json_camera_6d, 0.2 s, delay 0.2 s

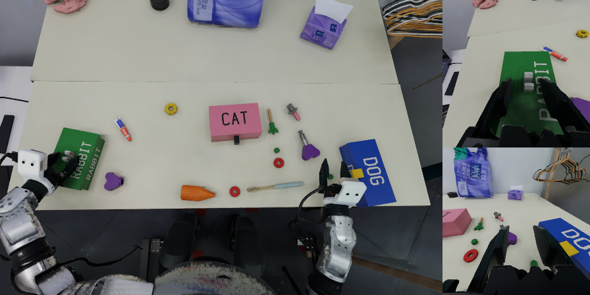R 290 43 618, 14 -88 45, 99 14 -2, 40. L -404 25 629, 14 -62 77, 98 20 -2, 46. Camera 691, 3 -27 -96
{"right": {"position": [0.290, 0.043, 0.618], "rotation": [0.050, -0.443, -0.895, 0.989, 0.144, -0.016], "gripper": 0.040}, "left": {"position": [-0.404, 0.025, 0.629], "rotation": [0.137, -0.763, -0.632, 0.980, 0.196, -0.025], "gripper": 0.046}}

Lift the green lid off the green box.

{"right": {"position": [0.290, 0.043, 0.618], "rotation": [0.051, -0.443, -0.895, 0.990, 0.143, -0.015], "gripper": 0.039}, "left": {"position": [-0.401, 0.025, 0.631], "rotation": [0.133, -0.755, -0.642, 0.981, 0.194, -0.025], "gripper": 0.034}}
